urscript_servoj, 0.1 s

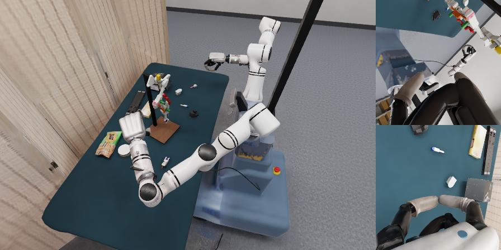R joints -13 -55 16 -105 -105 78 -2, 283 -375 238, 48 30 -82, 84 9 53, 0, tips 15 98 107, 5 107 145, -8 77 94, -25 82 78, -43 76 77. L joints -43 -71 -82 -2 5 -106 84, 428 301 423, -27 -79 -55, 56 -59 58, 42, tips 21 91 123, 45 127 144, 34 76 79, 51 74 70, 61 81 51. Camera 133 785 1053, 15 -63 -76, -97 -24 0
servoj([-0.2234, -0.9531, 0.2869, -1.8381, -1.8388, 1.3688, -0.0420]) # right
rq_move(255) # right
set_thumb([0.015, 0.098, 0.107]) # right
set_index([0.005, 0.107, 0.145]) # right
set_middle([-0.008, 0.077, 0.094]) # right
set_ring([-0.025, 0.082, 0.078]) # right
set_little([-0.043, 0.076, 0.077]) # right
servoj([-0.7436, -1.2441, -1.4336, -0.0300, 0.0865, -1.8481, 1.4627]) # left
rq_move(147) # left
set_thumb([0.021, 0.091, 0.123]) # left
set_index([0.045, 0.127, 0.144]) # left
set_middle([0.034, 0.076, 0.079]) # left
set_ring([0.051, 0.074, 0.070]) # left
set_little([0.061, 0.081, 0.051]) # left

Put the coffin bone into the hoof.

set_thumb([0.015, 0.098, 0.108]) # right
servoj([-0.6951, -1.2104, -1.4868, -0.2696, 0.0336, -1.8055, 1.4744]) # left
rq_move(124) # left
set_index([0.045, 0.128, 0.144]) # left
